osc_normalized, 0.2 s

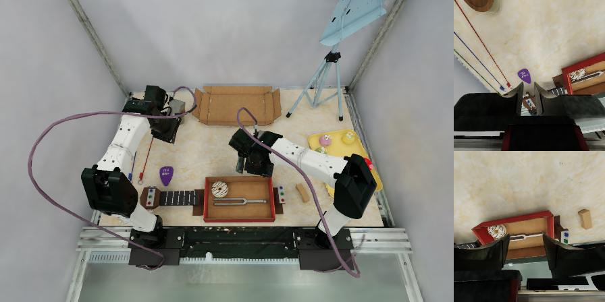R 222 -59 128, 34 -3 -94, -21 -98 -5, 76. L 330 256 189, 34 -15 -93, -42 -91 0, 24. Camera -162 0 960, 50 4 -87, 1 -100 -4

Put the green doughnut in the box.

[0.028, -0.106, 0.008, 0.003, -0.004, -0.048, -0.67, 0.000, 0.000, 0.000, 0.000, 0.000, 0.000, 0.47]
